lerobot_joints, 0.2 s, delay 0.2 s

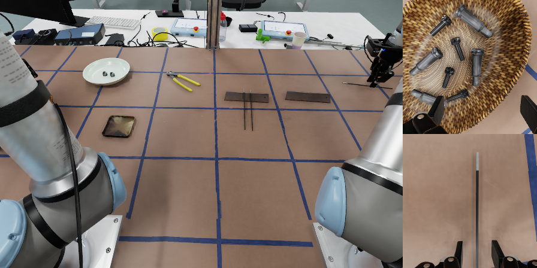R joints 57 -43 68 -116 -91 -113, 716 -683 21, 0 0 -100, 98 -17 0, 37. L joints -46 -105 -108 -58 90 2, 475 654 113, 0 0 -100, 67 -74 0, 88. Camera -90 41 591, 65 1 -76, 2 -100 1
{"right_j1.pos": 56.6, "right_j2.pos": -42.5, "right_j3.pos": 67.9, "right_j4.pos": -115.8, "right_j5.pos": -90.7, "right_j6.pos": -112.9, "right_grip.pos": 42, "left_j1.pos": -45.8, "left_j2.pos": -105.1, "left_j3.pos": -107.6, "left_j4.pos": -57.9, "left_j5.pos": 90.3, "left_j6.pos": 1.8, "left_grip.pos": 99}

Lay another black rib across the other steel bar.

{"right_j1.pos": 56.7, "right_j2.pos": -42.1, "right_j3.pos": 68.6, "right_j4.pos": -116.8, "right_j5.pos": -90.7, "right_j6.pos": -112.8, "right_grip.pos": 20, "left_j1.pos": -45.8, "left_j2.pos": -105.1, "left_j3.pos": -107.6, "left_j4.pos": -57.9, "left_j5.pos": 90.3, "left_j6.pos": 1.8, "left_grip.pos": 100}
